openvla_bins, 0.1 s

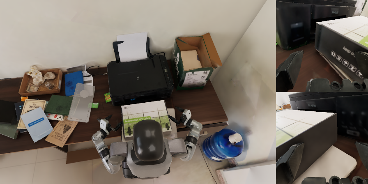R 233 132 1065, -76 -48 44, 65 -59 48, 81. L -143 177 1048, 62 -61 50, 78 44 -44, 81. Camera 1066, -1 -52 -86

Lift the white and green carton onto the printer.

124 130 127 128 129 128 255 132 128 127 128 128 128 255
